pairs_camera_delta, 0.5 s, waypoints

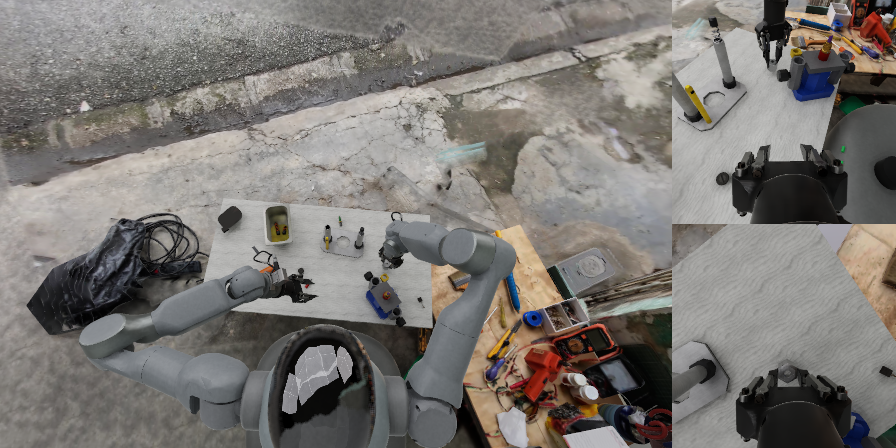R 196 157 1332, -1 40 92, 75 61 -25, 28. L -76 231 1214, 60 20 78, 32 83 -46, 46. Camera 1553, 1 -39 -92

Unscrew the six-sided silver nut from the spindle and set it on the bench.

R: position x=+1 y=+5 z=+14 rotation rx=+0.2 ry=+0.2 rz=-0.2 grip=-28 | L: position x=-80 y=-8 z=+14 rotation rx=-5.2 ry=-13.5 rz=+3.5 grip=-1
